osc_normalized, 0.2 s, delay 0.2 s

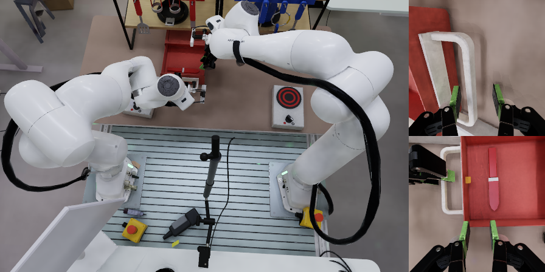R 419 37 120, 1 47 -88, 100 -2 0, 34. L 335 139 33, 47 -1 -88, -88 3 -47, 51. Camera -303 9 1130, 36 1 -93, 4 -100 1

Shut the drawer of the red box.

[-0.069, -0.172, 0.024, -0.018, -0.001, -0.025, 0.24, 0.000, 0.000, 0.000, 0.000, 0.000, 0.000, -0.14]
